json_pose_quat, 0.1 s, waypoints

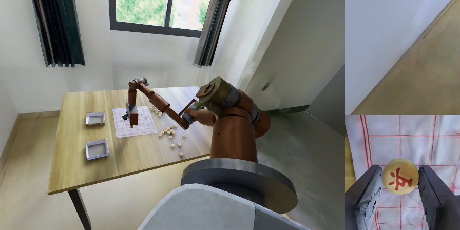R 622 -664 51, 0 0 -100, 74 -67 0, 23. L 611 471 -73, 65 2 -76, 2 -100 -1, 84. Base. Head -62 45. Camera 140 -46 778, 27 -74 -61, -87 -46 17
{"right": {"position": [0.622, -0.664, 0.051], "rotation": [0.002, -0.913, -0.408, 0.001], "gripper": 0.023}, "left": {"position": [0.611, 0.471, -0.073], "rotation": [0.006, -0.939, -0.006, -0.344], "gripper": 0.084}, "base": [0.000, 0.000, 0.000], "head": [-1.076, 0.785]}

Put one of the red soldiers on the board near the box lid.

{"right": {"position": [0.675, -0.657, 0.051], "rotation": [-0.001, -0.913, -0.408, -0.001], "gripper": 0.011}, "left": {"rotation": [0.006, -0.939, -0.007, -0.344]}, "base": [0.000, 0.000, -0.001], "head": [-1.074, 0.785]}
